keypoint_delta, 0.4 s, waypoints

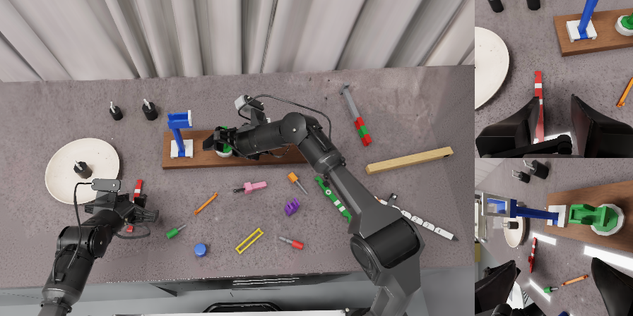R -39 709 385, -72 67 17, 69 71 15, 90. L -247 763 270, 10 78 62, 99 -2 -13, 37. Camera 852, 0 89 45, 100 0 0

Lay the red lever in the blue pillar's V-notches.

R499499501498499498505503501 L488511495492536441483537436
